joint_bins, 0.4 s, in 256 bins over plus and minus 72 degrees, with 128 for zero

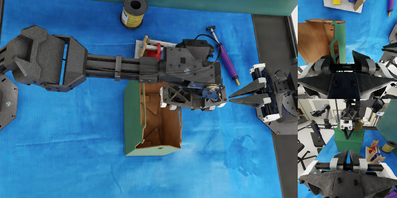R joints 6 -53 77 -3 -9 2, -30 -205 209, -11 96 -27, 99 12 0, 2. L joints -5 36 -42 0 91 -95, -48 -65 195, 0 -7 -100, 0 -100 7, 39. Camera -249 189 892, 29 -22 -93, -5 -98 21

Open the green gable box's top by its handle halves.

128 128 128 128 128 128 4 128 128 119 128 136 128 182
